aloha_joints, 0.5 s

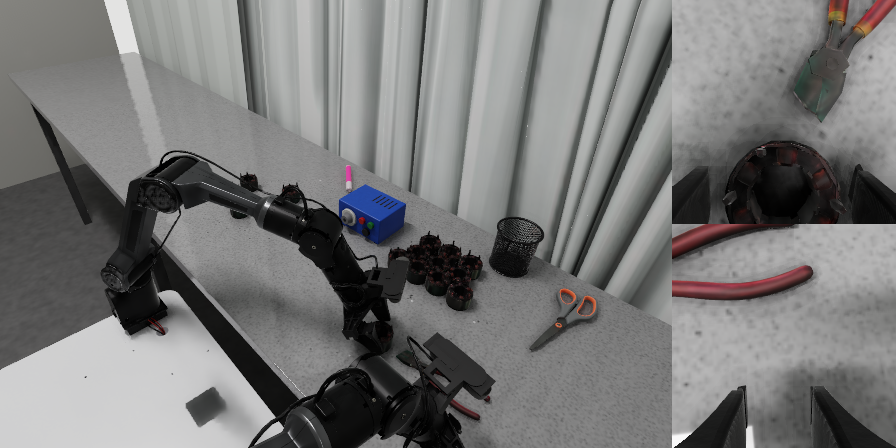R joints -3 44 -28 0 49 -1, 188 -322 53, 50 -4 -86, -9 -100 0, 28. L joints -60 118 -99 1 46 -1, 263 -149 35, 25 -41 -88, -87 -49 -1, 61. Camera -119 -447 626, 54 59 -60, 74 -68 1
[-1.055, 2.055, -1.729, 0.020, 0.802, -0.026, 0.62, -0.055, 0.766, -0.485, -0.004, 0.848, -0.009, 0.28]

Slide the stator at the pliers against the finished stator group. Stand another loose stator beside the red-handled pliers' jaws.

[-0.978, 1.709, -1.453, 0.021, 0.849, -0.064, 0.62, 0.088, 0.785, -0.469, 0.081, 0.805, -0.187, 0.28]
